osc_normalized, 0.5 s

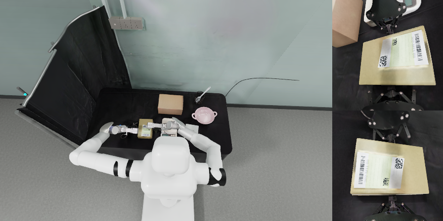R 416 149 27, 18 63 -76, 96 7 28, 0. L 408 286 30, 42 -59 -69, -88 -6 -48, 0. Camera -150 8 1377, 49 3 -87, 9 -100 1

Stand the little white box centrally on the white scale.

[0.003, -0.054, 0.009, 0.000, 0.000, 0.000, 1.00, -0.004, 0.052, 0.006, 0.000, 0.000, 0.000, 1.00]
